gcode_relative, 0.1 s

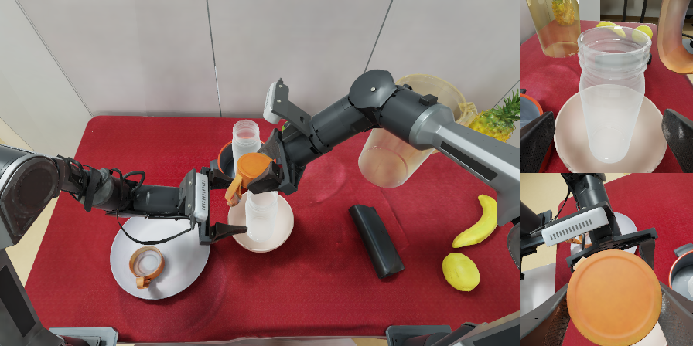R 280 -9 251, -10 73 -67, 96 -12 -27, 67. L 269 25 131, 8 -95 -32, -99 -9 4, 95. Camera -2 -1 702, 53 -2 -85, -1 -100 2

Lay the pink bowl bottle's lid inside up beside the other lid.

T1 G91 G1 X3.1 Y3.8 Z3.2 A0.8 B2.7 C-2.3 S52.2
T2 G91 G1 X1.3 Y7.3 Z11.1 A-0.8 B1.6 C3.0 S90.1
